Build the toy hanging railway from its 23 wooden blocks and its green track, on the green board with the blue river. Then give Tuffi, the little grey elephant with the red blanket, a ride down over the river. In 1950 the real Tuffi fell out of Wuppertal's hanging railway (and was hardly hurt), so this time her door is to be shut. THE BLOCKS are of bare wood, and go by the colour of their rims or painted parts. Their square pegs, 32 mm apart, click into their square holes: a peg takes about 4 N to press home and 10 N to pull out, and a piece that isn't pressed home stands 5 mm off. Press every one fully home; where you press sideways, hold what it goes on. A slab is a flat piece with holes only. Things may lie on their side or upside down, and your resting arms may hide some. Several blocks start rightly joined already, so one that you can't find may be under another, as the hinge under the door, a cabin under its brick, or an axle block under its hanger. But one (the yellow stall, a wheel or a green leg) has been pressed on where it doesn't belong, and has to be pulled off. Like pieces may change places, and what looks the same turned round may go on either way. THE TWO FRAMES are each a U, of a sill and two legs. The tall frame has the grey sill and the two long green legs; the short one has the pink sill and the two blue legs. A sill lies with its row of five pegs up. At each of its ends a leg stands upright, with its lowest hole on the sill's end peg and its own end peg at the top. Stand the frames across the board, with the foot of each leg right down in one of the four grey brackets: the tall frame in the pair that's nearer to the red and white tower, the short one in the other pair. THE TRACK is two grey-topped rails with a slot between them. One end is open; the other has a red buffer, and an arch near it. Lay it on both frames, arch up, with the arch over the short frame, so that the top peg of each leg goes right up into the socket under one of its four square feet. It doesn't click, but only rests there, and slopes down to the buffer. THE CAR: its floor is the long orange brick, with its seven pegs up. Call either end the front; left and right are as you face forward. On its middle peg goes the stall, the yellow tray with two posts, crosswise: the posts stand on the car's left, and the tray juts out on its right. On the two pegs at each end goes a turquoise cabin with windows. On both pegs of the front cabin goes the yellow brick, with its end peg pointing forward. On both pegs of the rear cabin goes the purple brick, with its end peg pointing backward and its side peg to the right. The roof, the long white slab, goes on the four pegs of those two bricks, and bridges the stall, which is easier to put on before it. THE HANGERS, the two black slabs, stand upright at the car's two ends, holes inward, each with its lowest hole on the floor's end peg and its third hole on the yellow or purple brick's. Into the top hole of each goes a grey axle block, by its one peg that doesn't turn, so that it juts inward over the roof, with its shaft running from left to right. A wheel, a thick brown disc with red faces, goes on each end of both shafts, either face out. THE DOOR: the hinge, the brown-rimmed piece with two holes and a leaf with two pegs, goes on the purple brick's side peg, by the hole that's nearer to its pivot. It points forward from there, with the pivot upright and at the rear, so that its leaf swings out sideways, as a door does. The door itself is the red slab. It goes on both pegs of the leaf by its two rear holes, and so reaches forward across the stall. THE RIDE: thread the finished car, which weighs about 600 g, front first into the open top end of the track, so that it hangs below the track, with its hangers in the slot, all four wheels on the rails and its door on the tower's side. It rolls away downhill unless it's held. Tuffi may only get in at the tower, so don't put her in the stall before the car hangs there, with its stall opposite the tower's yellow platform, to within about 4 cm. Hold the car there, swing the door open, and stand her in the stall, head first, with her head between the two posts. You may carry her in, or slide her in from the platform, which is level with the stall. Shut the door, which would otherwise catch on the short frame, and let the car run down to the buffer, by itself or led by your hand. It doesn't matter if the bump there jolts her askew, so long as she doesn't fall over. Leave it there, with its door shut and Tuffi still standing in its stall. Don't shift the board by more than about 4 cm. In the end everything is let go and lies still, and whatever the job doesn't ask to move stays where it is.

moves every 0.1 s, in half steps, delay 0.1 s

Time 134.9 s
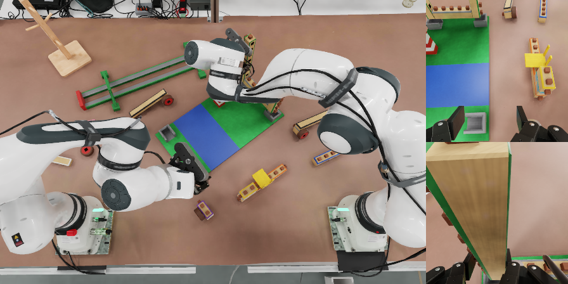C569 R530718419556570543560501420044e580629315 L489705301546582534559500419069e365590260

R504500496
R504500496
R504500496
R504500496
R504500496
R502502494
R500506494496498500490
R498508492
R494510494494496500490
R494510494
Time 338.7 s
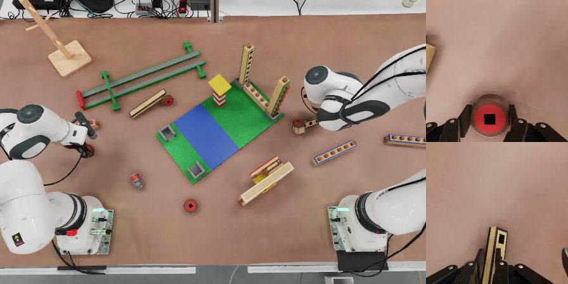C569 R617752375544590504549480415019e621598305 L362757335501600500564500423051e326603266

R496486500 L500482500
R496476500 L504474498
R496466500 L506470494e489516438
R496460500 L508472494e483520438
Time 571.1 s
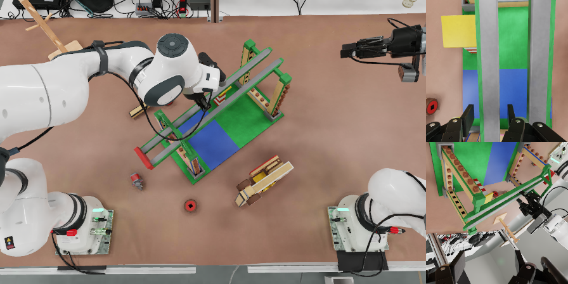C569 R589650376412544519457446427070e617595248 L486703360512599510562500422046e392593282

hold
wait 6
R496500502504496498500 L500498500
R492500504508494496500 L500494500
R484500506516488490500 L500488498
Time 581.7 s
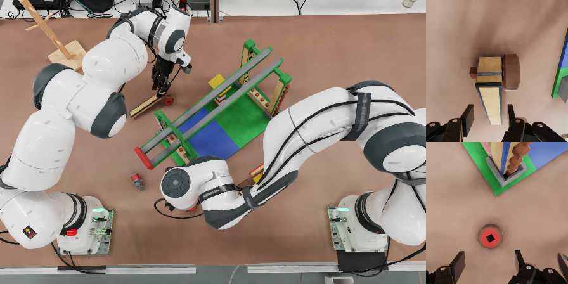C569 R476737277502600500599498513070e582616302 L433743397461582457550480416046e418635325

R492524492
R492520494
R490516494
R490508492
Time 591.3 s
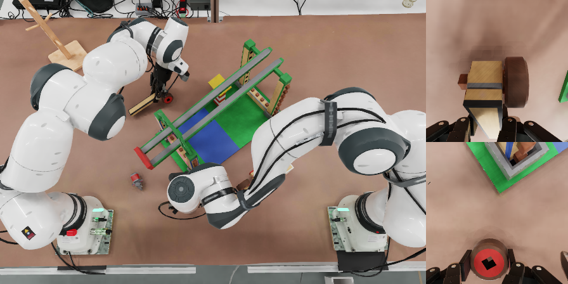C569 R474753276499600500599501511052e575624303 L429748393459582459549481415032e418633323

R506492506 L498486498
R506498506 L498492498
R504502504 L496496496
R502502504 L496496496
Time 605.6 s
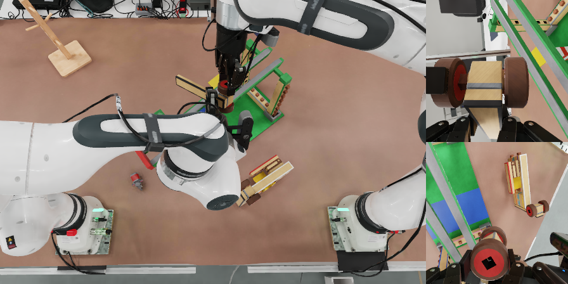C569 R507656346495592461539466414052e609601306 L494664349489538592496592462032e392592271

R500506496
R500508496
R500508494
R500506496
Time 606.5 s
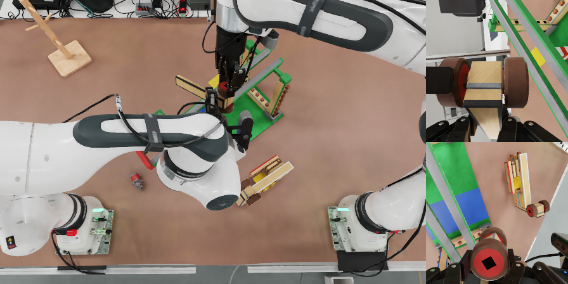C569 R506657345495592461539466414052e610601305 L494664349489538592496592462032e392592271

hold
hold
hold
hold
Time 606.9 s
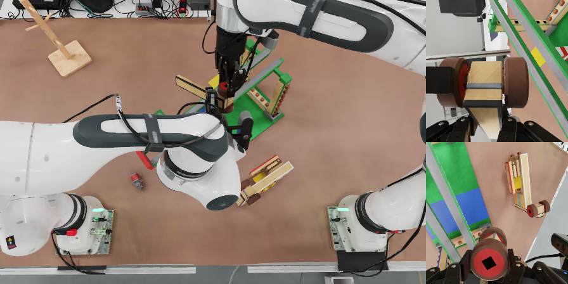C569 R507657345495592461539466414052e610601305 L494664349489538592496592462032e392592271

R500504496
R500508496
R500512494 L500494502500498498490
R500516492 L500490504498498494490
R500518490 L502484506498498492490
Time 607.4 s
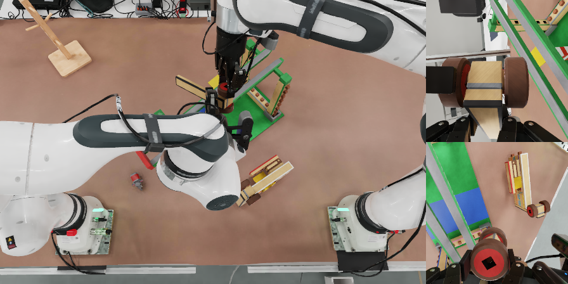C569 R506658345494592461539466415052e610601305 L494665349489538592497592462032e392592271

R500520490 L502480508498496492490
R498520490 L500476510498496492490
R496522488498500496490 L500472510498496490490
R496522488500498496490 L500472510498496492490
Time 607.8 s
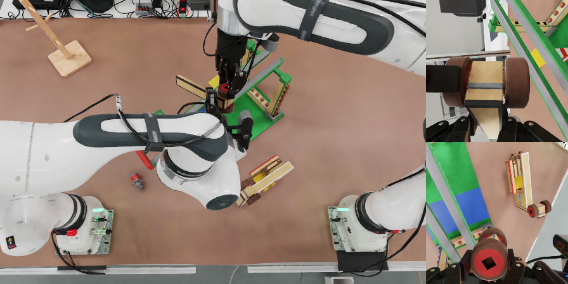C569 R507658345494592462539467414052e610600304 L494665349490538592498592461032e392592271

R494522490 L500472510498496492490
R496522492502498496490 L500472508498496492490
R496522492 L500472508498496492490
R498520492502500498490 L500472508498496494490
R498520490500500500490 L500472508498496494490
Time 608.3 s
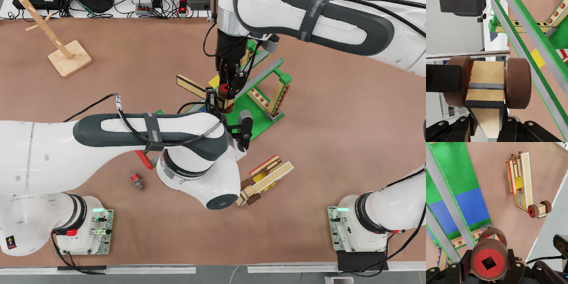C569 R507658345494592462539467414052e611600303 L494665349490538592499592461032e392592271

R498520490 L500472508498496494490
R498522488496498498490 L500472508
R496518488496498496490 L500482504500500500490
R496516490496498496490 L498492500502502504490
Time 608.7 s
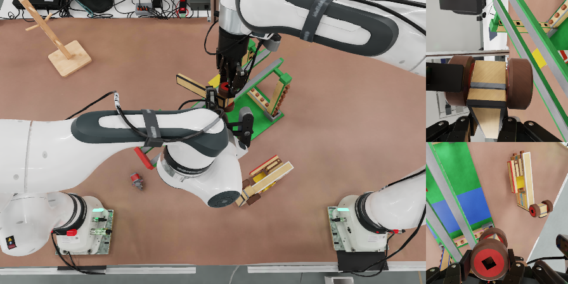C569 R507657345492593463539469413052e611599302 L494664350489540591502592460032e391592271

R494516490494498494490 L498496498504504506490
R496512492494498494490 L498502496504504508490
R496506494494498494490 L496506496504506510490
R496504496494498494490 L496510494504506512490
R496500496494498494490 L496514492506506514490
R496502496494498494490 L496514492506506514490
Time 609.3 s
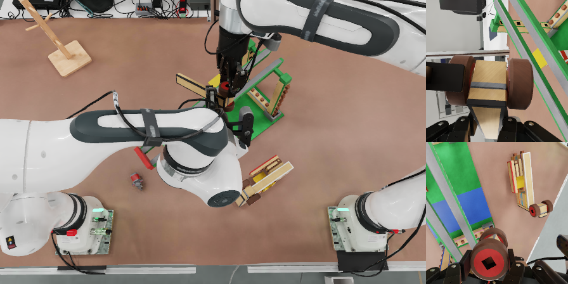C569 R507657345492593463539469413052e611599302 L494663350489540591501592460032e391592271

R496502496494498494490 L496516492506506514490
R496502498494498494490 L496516492504506512490
R496504498494498494490 L496516492504506512490
R496504498494498494490 L496516492504506512490
R494504498494498494490 L496518492504506512490
R492504500496498496490 L494518492504504510490
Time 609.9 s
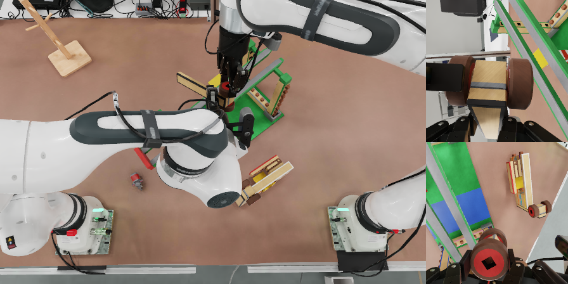C569 R508657345493592462539468414052e611599303 L495663350490538592499592461032e391592271

R492502502 L492518496502500506490
R494498506 L494514498
R498494506 L500510500
R502490504 L502506498
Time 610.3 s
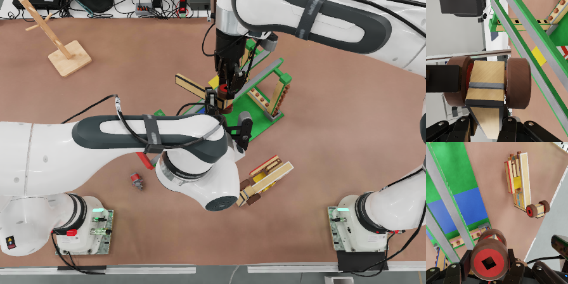C569 R506658345495592460540465415052e610601305 L493664349489537592496593462032e391592271

R502490504 L504506498
R502492502 L504508498
R502494502 L504510498
R502494502 L504510496
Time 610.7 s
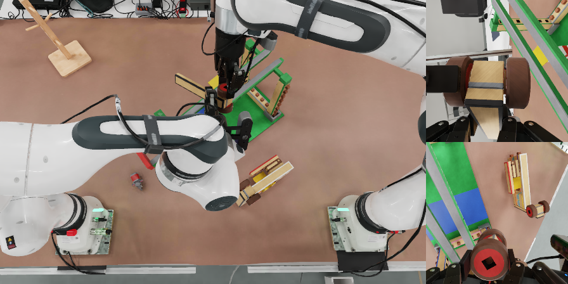C569 R506658345495592461539465415052e609601305 L494664349489536593495593463032e391592271

R502494502 L504510496
R502494502 L504510496
R502494502 L502510496
R502494502 L502510496
R502494502 L502510496
R502494502 L502510498
R502494502 L502510498
R502494502 L502510498
R502494502 L502510496
R502494502 L502510496
R502494502 L502510496
R500496502 L502510496
L502512496
L500514496
L500514496
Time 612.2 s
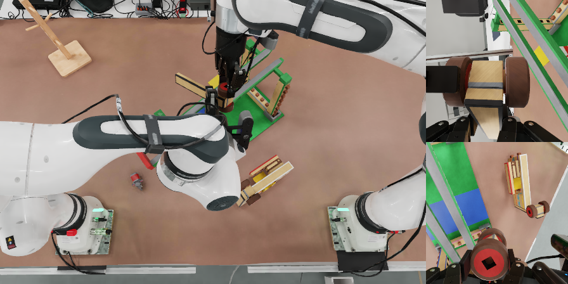C569 R507657345495592461539466414052e609601305 L494663350489536593496593463032e392592271

L500516496
L500516496
L500510498
L500502500500500500490
L500500500
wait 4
R498502500498500500519
R498502500498500500519
R498502500498500500519
R500502498498500500513
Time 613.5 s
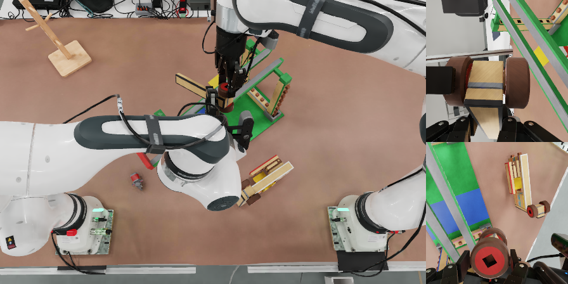C569 R506657346495592462539467414064e610601305 L494664349489536593495593463032e392592271

R502508494 L496486504
R502510492 L494474508
R502512492 L494472508502500494490
R502512492 L492474506
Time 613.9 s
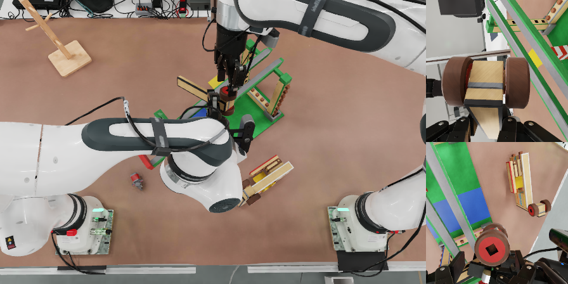C569 R506656346494592462539467414071e610601305 L495666349489536593494593463032e393592271

R502510492 L490480506
R502508494 L492488504
R500504496 L494498504
L496506502
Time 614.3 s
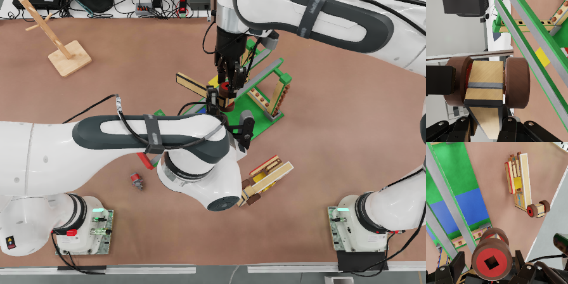C569 R507657345495592461539466414071e610601305 L494662349489536593496593464032e392592271

L498510500
L500508500
L502504500
hold
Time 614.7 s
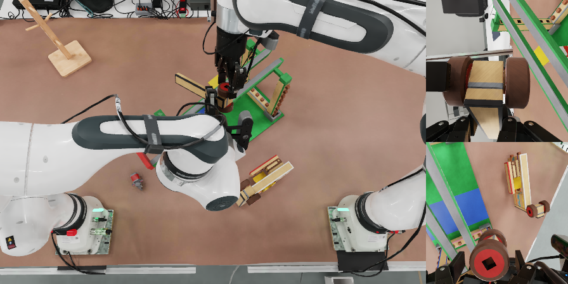C569 R507657345495592461539466414071e610601305 L494663349489536593496593463032e391592271

hold
L502496502
hold
hold
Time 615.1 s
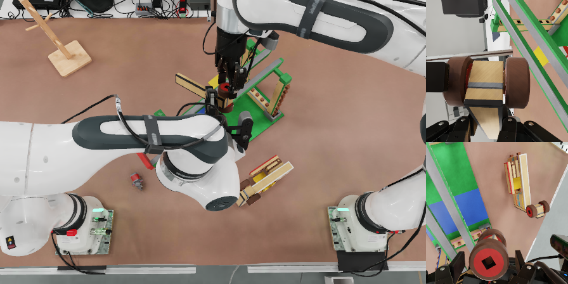C569 R507657345495592461539466414071e610601305 L494663350490536593495593463032e391592271

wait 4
R500492504
R500488506
R500476512
R500466516
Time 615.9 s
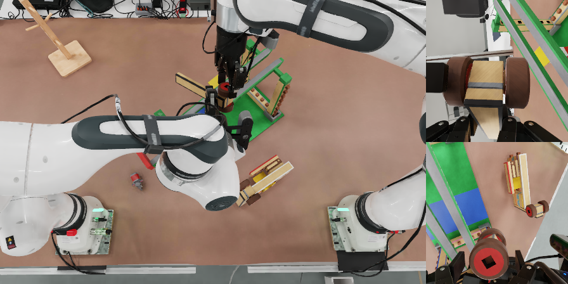C569 R507656345495592461539466415071e610601305 L494663350490536593496593464032e391592271

R506448528502502502500 L498498500502494496490
R512432540504506506500 L496494500502488490490
R515424550506508506500 L494492502504484488490
R533442552510518516500 L490488502506478484490
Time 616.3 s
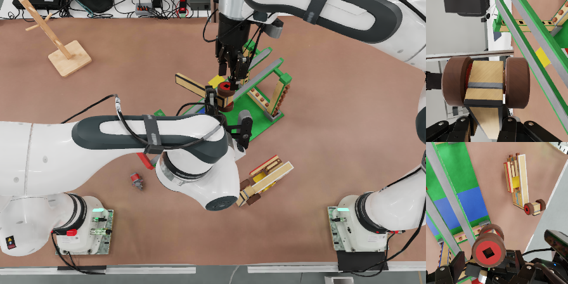C569 R507649348492592461540466415071e610602306 L494663350489535593499593464032e391592271

R545464550514526524500 L490486500506474482490
R562490547518534530500 L490488498506466476490
R580510543524538530500 L492490496506462472490
R594526535528542528500 L492496492506458470490
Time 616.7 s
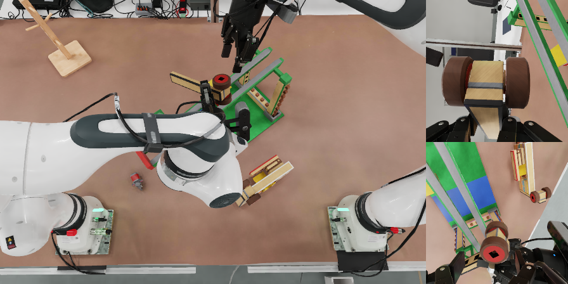C569 R509640355475589462536472411071e615598302 L491658352484532593514594470032e392592271

R600538531530544526500 L494500490504456470490
R602544529532546526500 L494502490504456470490
R604546531530546526500 L494502490504456470490
R600544529528544526494 L494502488504456468490
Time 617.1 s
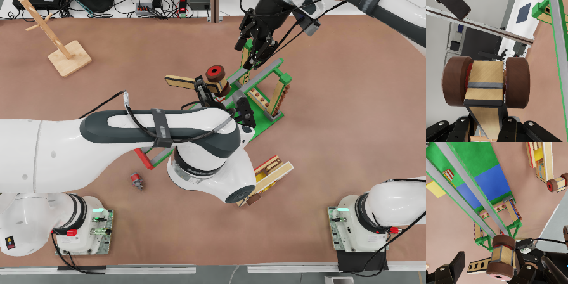C569 R516641360454585475525485404071e621591281 L488655353473531591535591480032e396593272

R596540529526542524494 L492502488504454468490
R590536527524540522491 L492500486502454468490
R586532525522538522500 L492500486502454468490
R584530523522536522494 L494502488502456468490
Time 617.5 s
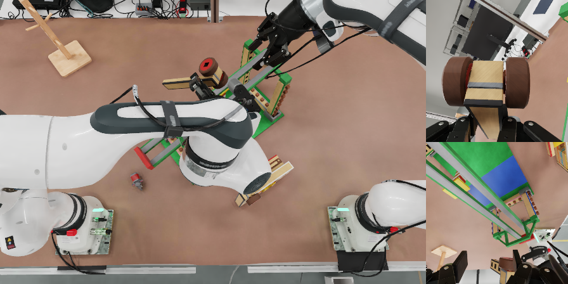C569 R524645364439579490511495401063e624591263 L485652353461532586554584493032e401595273

R582528523520536524500 L492502488502456468490
R582528519520536524495 L492504486502456468490
R582526515520536524500 L492504484502454468490
R580524509520536522494 L494502484502454468490
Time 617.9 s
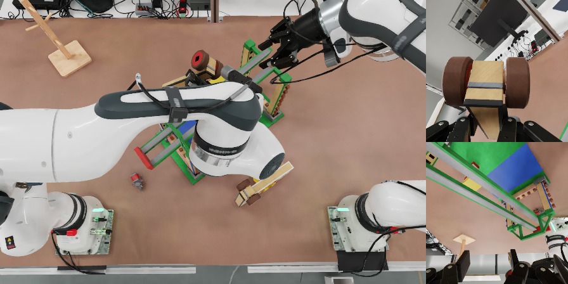C569 R530647367428570503497501400057e625592252 L483648354452536580569572508032e404596275

R578522505520536522500 L494502482502456470490
R578522501520536522494 L496504482502456470490
R578522497518536522500 L496506482502456468490
R576522493518536524500 L498506480500456468490
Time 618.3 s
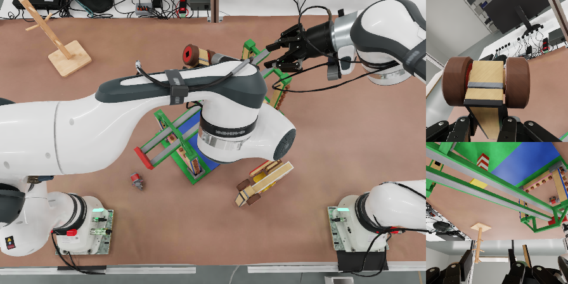C569 R536650369420558518482507402050e627595243 L480645355444542571578556528032e408598277

R576522489518534524500 L498506480500456468490
R570520475518534522500 L498504480500456468490
R564520461518534522500 L500506480500456468490
R549514440516532518500 L502508480500458468490
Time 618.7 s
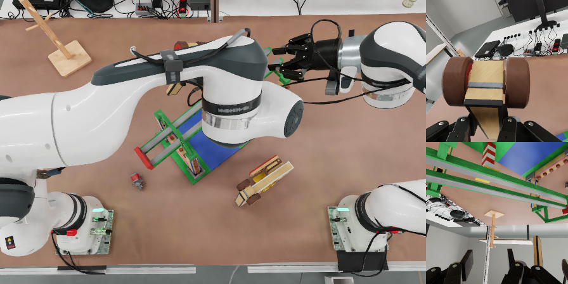C569 R538651368416546530471508405050e630598236 L478642355440549563580541544032e409599278

R537514424514530514500 L504508482500458468490
R525510414512526506500 L504510482500458470490
R517506412510522502500 L504510480500458470490
R527506436508518500500e551566419 L508516480496468478490
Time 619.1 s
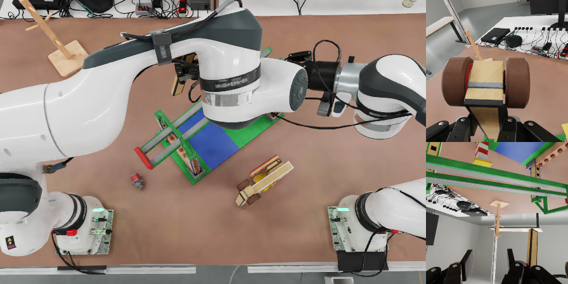C569 R535652357415537538463509408050e635604225 L476640356439557555576524560032e411600280

R523504442506518500500e551556437 L510516478496470478490
R517504446504516500500 L512516478496468476490
R520508462502516498500 L512518476496472480490
R506510466500514496500 L514518478496470478490
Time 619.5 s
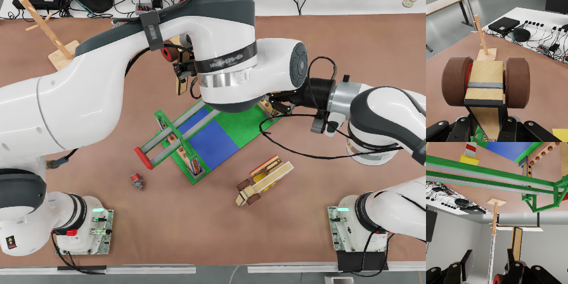C569 R530651345416536540462511408050e640609219 L475639356439563549569512571032e411601281

R494508472500516494500 L514518476496468476490
R502506486500516494500 L516520476494474482490
R486506496500514490500 L520520476494472480490
R474510508498514488500 L524524476496468476490
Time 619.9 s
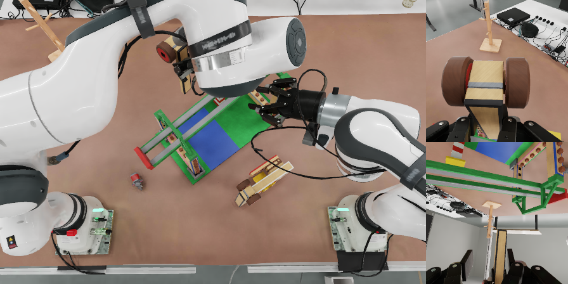C569 R523652337417539539462510408050e641610218 L475638356442569544561501580032e411601282

R460518528496514482500 L540534472496466474490
R450524545494514478500 L552542471496468474490
R469522558494514482500e447446567 L548538474494478484490
R475522574494514484500e443446573 L554544475494482486490
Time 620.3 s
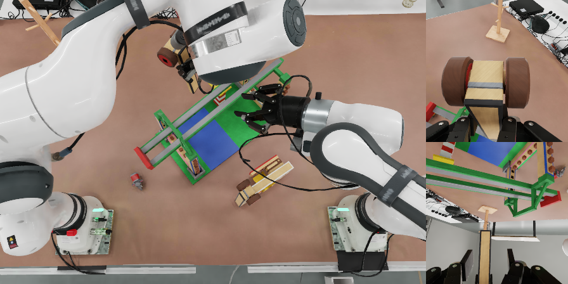C569 R513653333419545537463511408050e637608220 L478639355446575538548490587032e412602283

R481522578496512484500 L556546475494484488490
R493518570498512486500 L550542475492488490490
R495516564500514488500 L548540474492490492490
R499512560500514488500 L546538474492492492490
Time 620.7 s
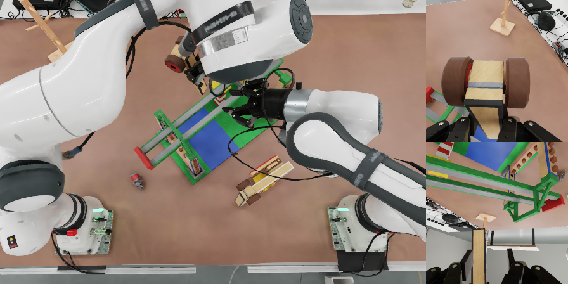C569 R506656338422552535465509407050e630601229 L482642355447577536540486590032e416604285

R505510554502514490500 L542534474492492492490
R507508552502512490500 L536530476490494496490
R509508550504512492500 L528526476490498498490
R511508550504512492500 L524524476490498498490e522520514
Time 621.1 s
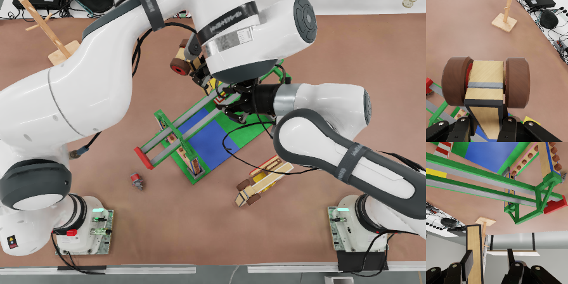C569 R502657340424555534465509407050e626599233 L485644355449578535537484591032e417606285

R516508548504512492500 L520524474490498500490
R516508548504514492500 L518522476490498500490
R516508548504514492500 L514518480490498502490
R516506548504512492500 L510514486492500502490
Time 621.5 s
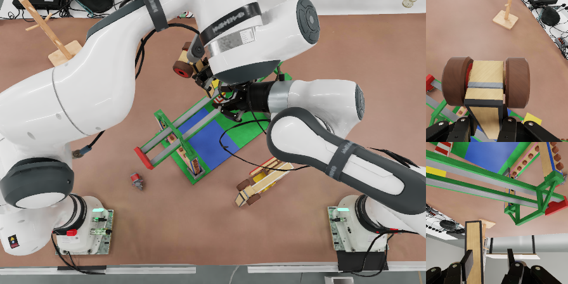C569 R499658341425557533465509407050e624598236 L487645353449579533537485592032e419607286

R520506546506512494500 L506508492
R526504544506512496500 L502502496
R528504542506512496500 L498496498
R530504540506512496500 L496494498
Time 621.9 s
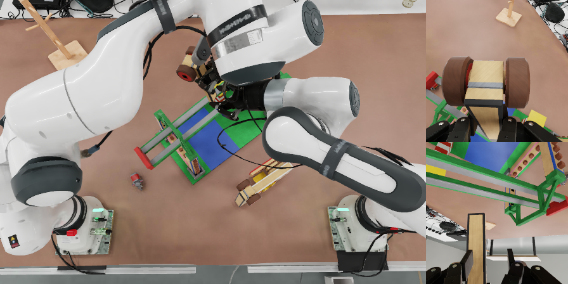C569 R498658342426558533465508407050e622598237 L489648352448580531536488592032e421609287

R530502540506512496500 L496496498
R532502538506512496500 L496498498
R528506532506510496500 L496498498
R522508520504506496500 L494498500
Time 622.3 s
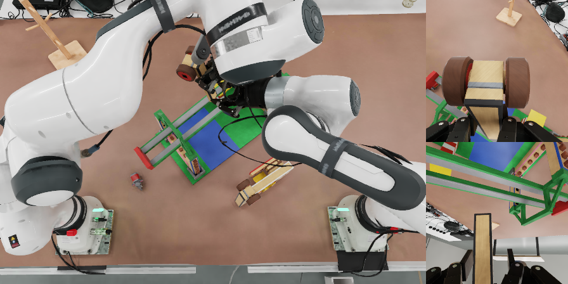C569 R499657345427558536462510408050e622598237 L489647352449580530536488592032e421609287

R514510508 L494498500
R508508500 L494498500
R504504498 L494498500
R502500496 L494500500
